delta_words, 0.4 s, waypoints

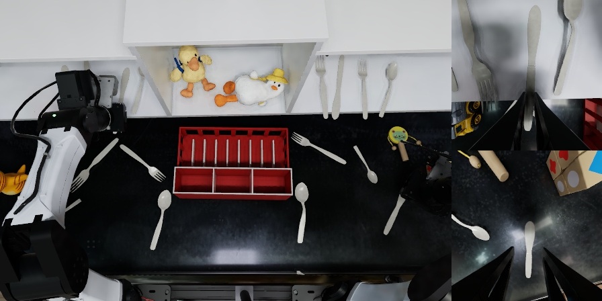R 453 801 102, 3 100 6, 85 1 -53, 39. L -293 743 306, 3 88 46, 100 0 -6, 13. Camera 848, -2 96 27, 100 2 0

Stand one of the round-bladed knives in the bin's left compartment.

R right 0 close 1 L left 3 up 17 near 4 tipaway 2 close 4
